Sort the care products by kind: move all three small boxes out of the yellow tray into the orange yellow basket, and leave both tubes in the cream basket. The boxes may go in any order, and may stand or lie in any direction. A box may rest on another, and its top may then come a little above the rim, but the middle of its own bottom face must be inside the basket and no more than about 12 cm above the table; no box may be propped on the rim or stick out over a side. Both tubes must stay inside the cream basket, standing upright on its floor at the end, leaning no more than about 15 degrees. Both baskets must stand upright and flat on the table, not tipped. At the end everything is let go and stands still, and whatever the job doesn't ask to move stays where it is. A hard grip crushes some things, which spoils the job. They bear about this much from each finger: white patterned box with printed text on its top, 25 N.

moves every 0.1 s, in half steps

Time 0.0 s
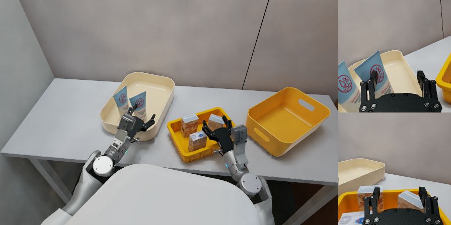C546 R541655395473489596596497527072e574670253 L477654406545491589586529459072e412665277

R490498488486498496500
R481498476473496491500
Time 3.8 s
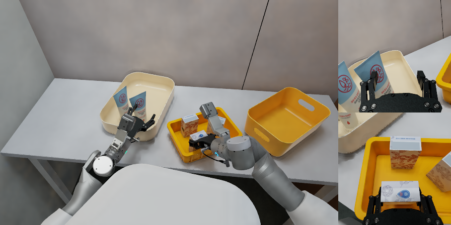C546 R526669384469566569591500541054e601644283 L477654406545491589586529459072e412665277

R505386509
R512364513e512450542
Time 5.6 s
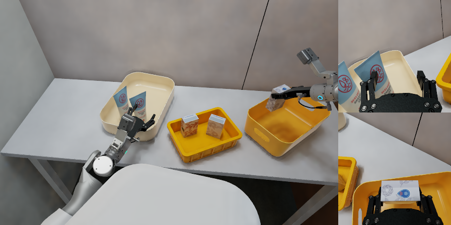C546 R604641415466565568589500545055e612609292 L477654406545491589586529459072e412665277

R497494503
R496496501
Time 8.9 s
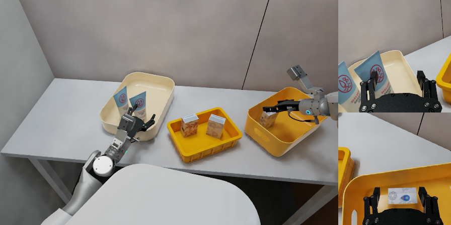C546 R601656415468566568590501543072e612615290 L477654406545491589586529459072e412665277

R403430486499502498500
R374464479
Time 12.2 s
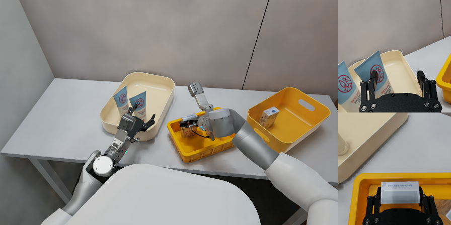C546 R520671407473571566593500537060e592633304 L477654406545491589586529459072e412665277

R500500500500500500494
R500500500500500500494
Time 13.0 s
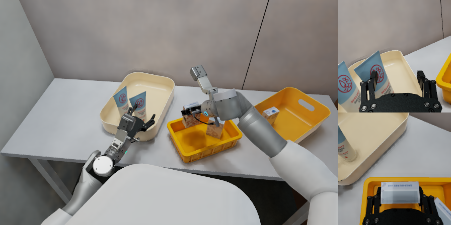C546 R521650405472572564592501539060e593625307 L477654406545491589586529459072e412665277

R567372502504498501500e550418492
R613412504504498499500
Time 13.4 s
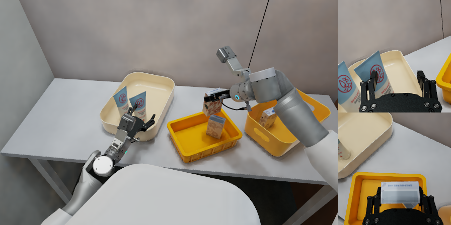C546 R543636405470571564591500542060e605614299 L477654406545491589586529459072e412665277

R642488494e566456430
R643496493500500500500e556450433
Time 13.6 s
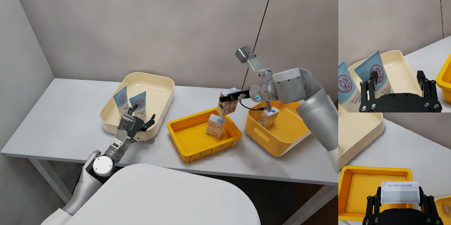C546 R557635404469571564590501543060e611610292 L477654406545491589586529459072e412665277

R648496494
R646500495500500500500
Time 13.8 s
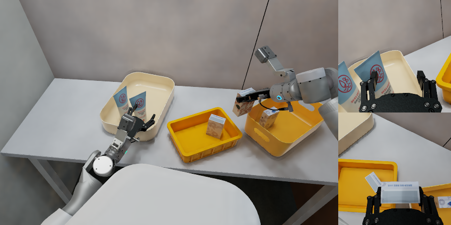C546 R571635403469571564590500544060e615606287 L477654406545491589586529459072e412665277

R643504493
R642512494500500500500
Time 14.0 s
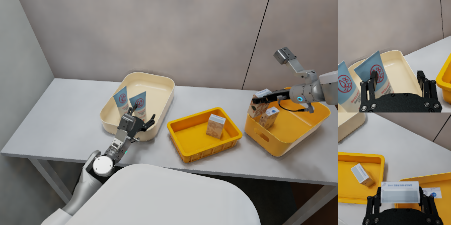C546 R585636402468571563590500545060e617604282 L477654406545491589586529459072e412665277

R635518494
R609522495
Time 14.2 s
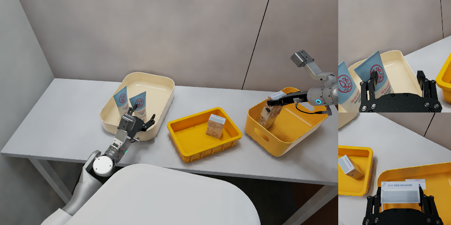C546 R598639402468571563589500545060e618603280 L477654406545491589586529459072e412665277

R582522496500500500500
R539512499
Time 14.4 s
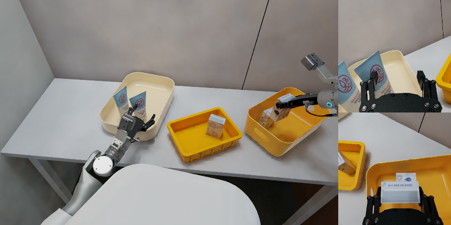C546 R605641401468571563589500545060e618603280 L477654406545491589586529459072e412665277

R515502500
R497494503
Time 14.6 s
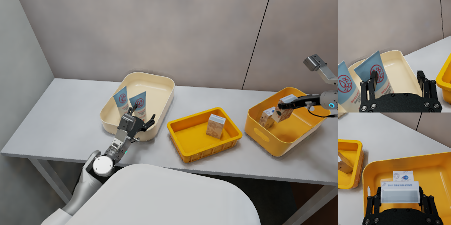C546 R606641401468571563589500545060e618603280 L477654406545491589586529459072e412665277

R496496501
R496496501
R496496501
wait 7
R500530500
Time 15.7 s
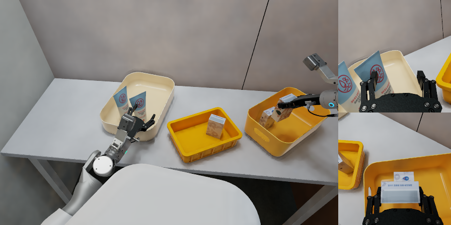C546 R606641401468571563589500545060e618603280 L477654406545491589586529459072e412665277

R500560500
R503600497
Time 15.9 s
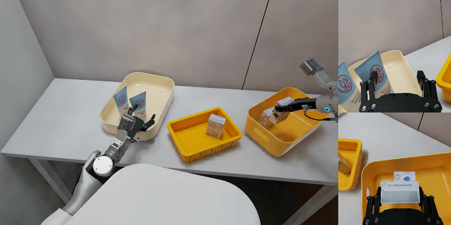C546 R605647402468570564589500545060e618605280 L477654406545491589586529459072e412665277

R505618495
R504614493
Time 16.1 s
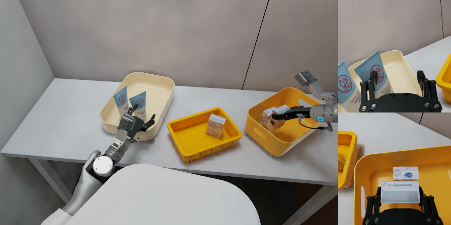C546 R606658402468570564589500545060e618608280 L477654406545491589586529459072e412665277

R503596495
R501564498
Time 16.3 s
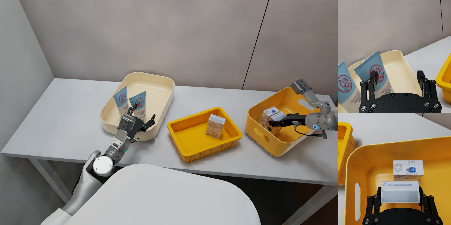C546 R605666402468570563589500545060e618610280 L477654406545491589586529459072e412665277

R503546495
R501524498500502500514
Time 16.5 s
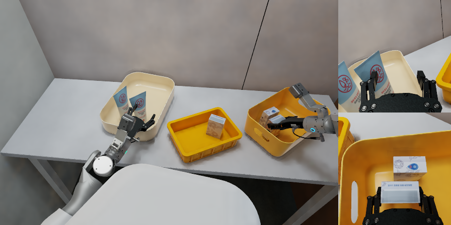C546 R606670402468570564589500545061e618611280 L477654406545491589586529459072e412665277

R501514498500502500512
R501506498500500500509
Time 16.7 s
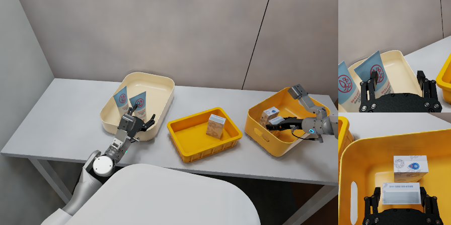C546 R605670402468570564589500545070e618611280 L477654406545491589586529459072e412665277

R505506496
R505506496
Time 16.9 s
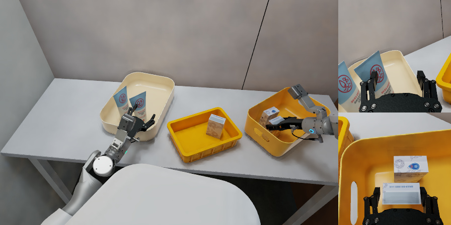C546 R605670402468570564589500545071e618611280 L477654406545491589586529459072e412665277

R505506496
R503504497
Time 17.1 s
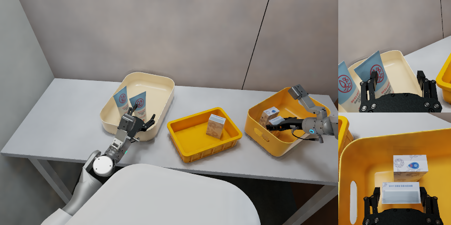C546 R605670402468570564589500545071e618611280 L477654406545491589586529459072e412665277

R501504498
R502502499
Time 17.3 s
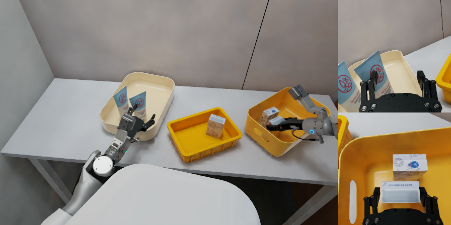C546 R606671402468570564589500545071e618611280 L477654406545491589586529459072e412665277

hold
hold
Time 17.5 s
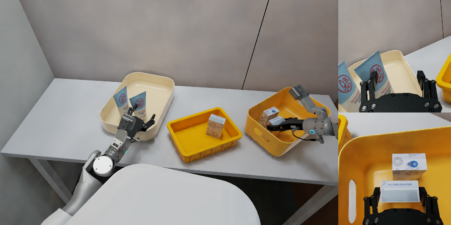C546 R606671401468570564590500545071e618611280 L477654406545491589586529459072e412665277

hold
R498472501500494500500
R498442501500488500500
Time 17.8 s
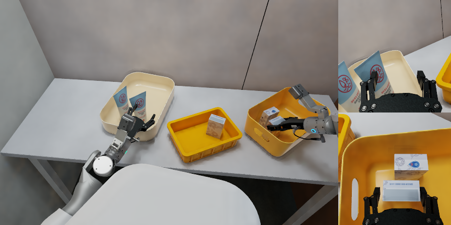C546 R605668401466571562588500548071e618610281 L477654406545491589586529459072e412665277

R483406505502480499500
R466390503502472499500
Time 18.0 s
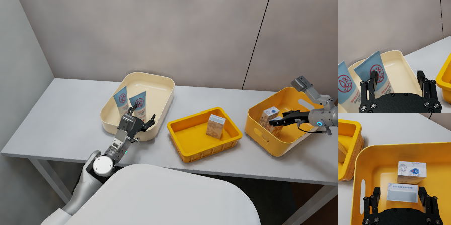C546 R603659400461571558583500555071e617607282 L477654406545491589586529459072e412665277

R419410506502466499494
R386442507502462499494
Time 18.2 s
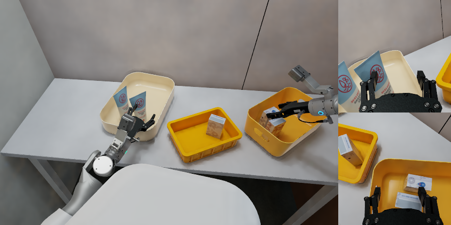C546 R598651401456571556578500562070e616605284 L477654406545491589586529459072e412665277

R360478504500458500490
R358492504502460499493
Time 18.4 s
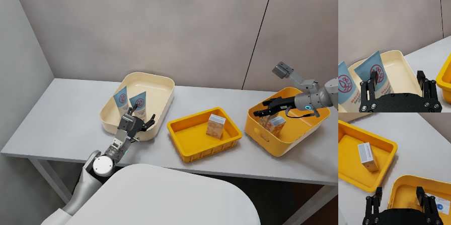C546 R584649401448571548568500573064e614604289 L477654406545491589586529459072e412665277

R359512502500462500500
R361522501500462500500e459520553
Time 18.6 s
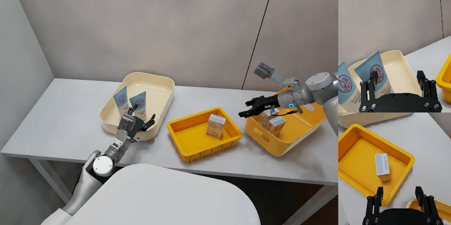C546 R566650401441571539554499584060e609605295 L477654406545491589586529459072e412665277

R396532500500472500500e464524543
R421534501501482502500
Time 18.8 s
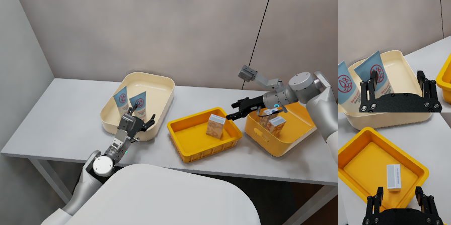C546 R555653401438571533546499589060e606607300 L477654406545491589586529459072e412665277

R465522501501492502500
R487508499
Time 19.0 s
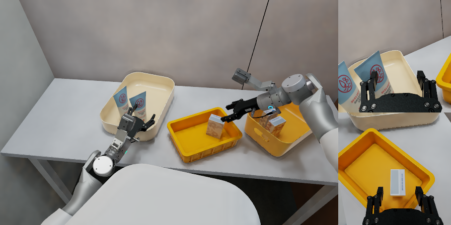C546 R552655401437571532544499590060e605608301 L477654406545491589586529459072e412665277

hold
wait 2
R492520502
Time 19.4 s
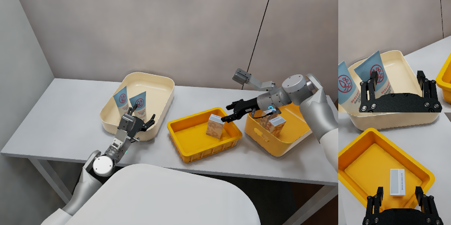C546 R552656402436570532544499590060e605609301 L477654406545491589586529459072e412665277

R483540505
R479550506
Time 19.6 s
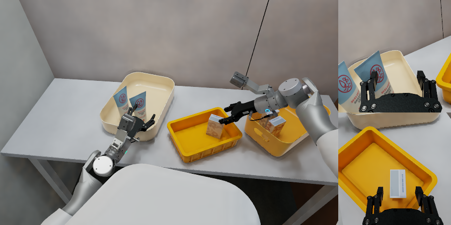C546 R551660402436570532544499590060e604610301 L477654406545491589586529459072e412665277

R481548505
R485544506
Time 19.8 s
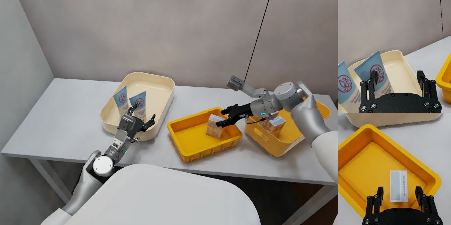C546 R549664403436570532544499590060e603612302 L477654406545491589586529459072e412665277

R487540506
R487532506
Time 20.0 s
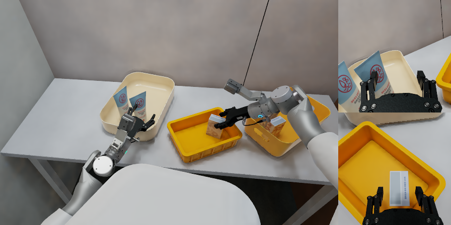C546 R548668403436570532544499590060e601614303 L477654406545491589586529459072e412665277

R489528505
R492518502498500499494
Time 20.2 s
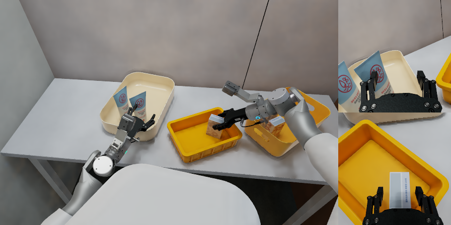C546 R547670404436570532544500590059e601615304 L477654406545491589586529459072e412665277

R498510501498502499494
R500502500500500500487
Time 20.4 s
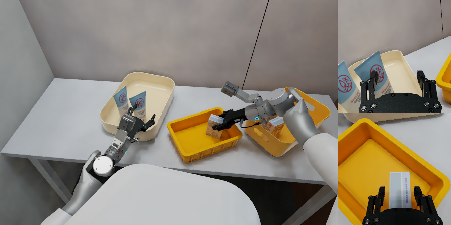C546 R547671404437571532545500589053e600615304 L477654406545491589586529459072e412665277

R498500501500500500487
R500502500500500500487
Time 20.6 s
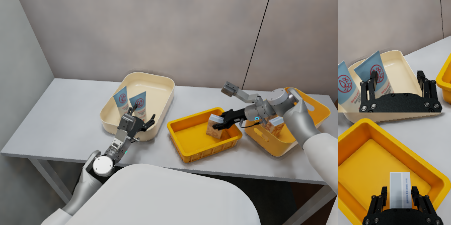C546 R547671404437571531545500590044e600615304 L477654406545491589586529459072e412665277

R500500500500500500487
R500500500500500500487
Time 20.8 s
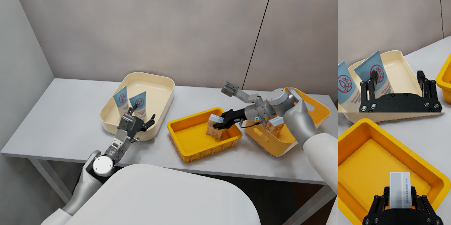C546 R546671404437571531545500590035e600615304 L477654406545491589586529459072e412665277

R500500500500500500487
R500500500500500500487
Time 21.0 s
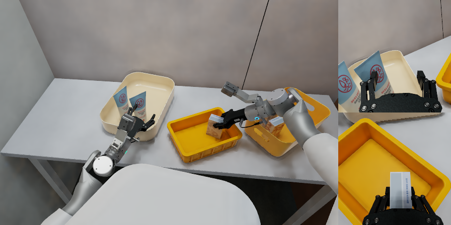C546 R546671404437571531545500590032e600615304 L477654406545491589586529459072e412665277

R500500500500500500487
R500500500500500500487
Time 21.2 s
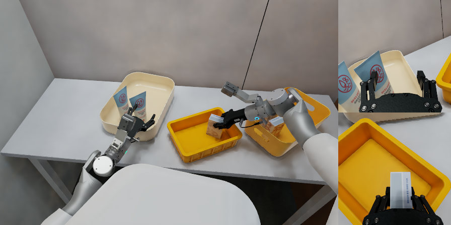C546 R546671404437571531545500590031e600615304 L477654406545491589586529459072e412665277

R500500500500500500494
R500466500500506500494
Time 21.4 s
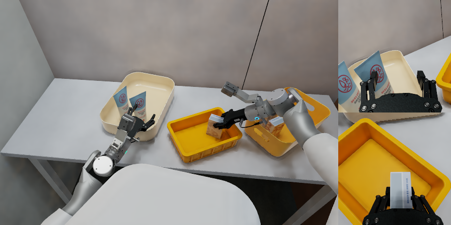C546 R547671404437571532546501589031e601614304 L477654406545491589586529459072e412665277

R501432502500514500494
R501386504504520501504
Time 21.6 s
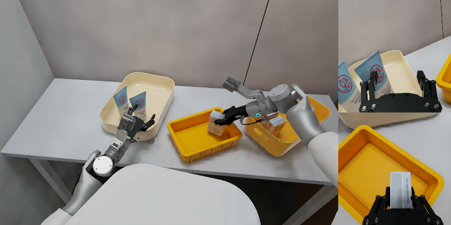C546 R547663404440571535552501586031e603612302 L477654406545491589586529459072e412665277

R501362504504526501500
R533364507504530501500
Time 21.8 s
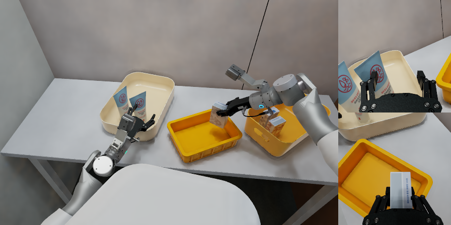C546 R549650404444571542560501580031e606608299 L477654406545491589586529459072e412665277

R561376512504530501500
R603416519502536499500
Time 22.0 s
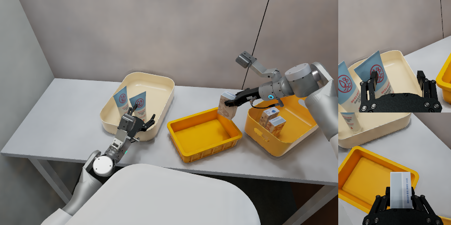C546 R557640406449571549570500572031e609605296 L477654406545491589586529459072e412665277

R620444523502536499500
R637476524502538499500
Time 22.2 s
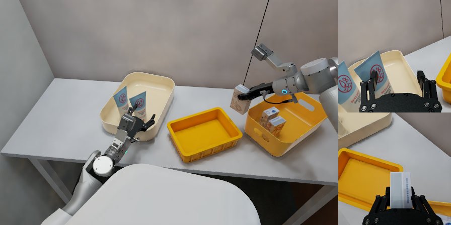C546 R566636407454571553576500565031e610604294 L477654406545491589586529459072e412665277

R640488525502540501500e513508480
R639496524501540502500e509510487
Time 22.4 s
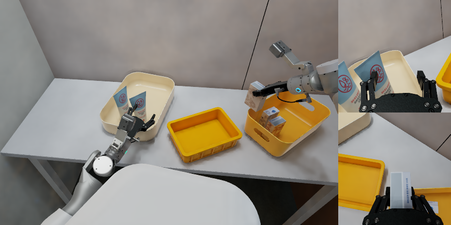C546 R584635411465571561587500550031e612604292 L477654406545491589586529459072e412665277

R639498522501538502500
R639500524500536500500
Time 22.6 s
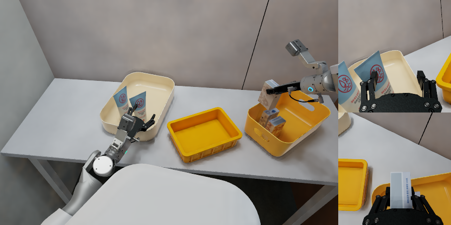C546 R598635413473571565592500538031e612605291 L477654406545491589586529459072e412665277

R641504523500536500500
R633510523500532500500
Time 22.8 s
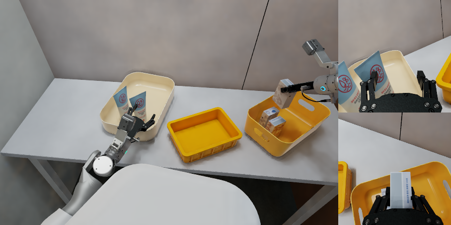C546 R609636415480571567596500529031e612604292 L477654406545491589586529459072e412665277

R629518522500530500500
R600522518501522502500
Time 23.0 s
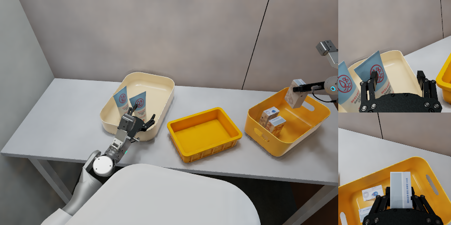C546 R625639417488571569599500517031e610604295 L477654406545491589586529459072e412665277

R574522513502516501500
R537512506500508500500
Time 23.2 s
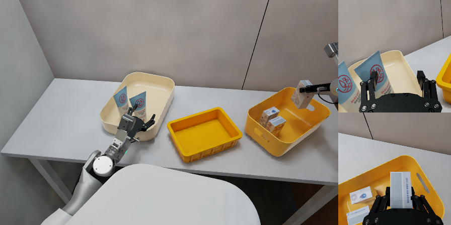C546 R632641418491571570599500512031e608603297 L477654406545491589586529459072e412665277

R511504501
R497496503
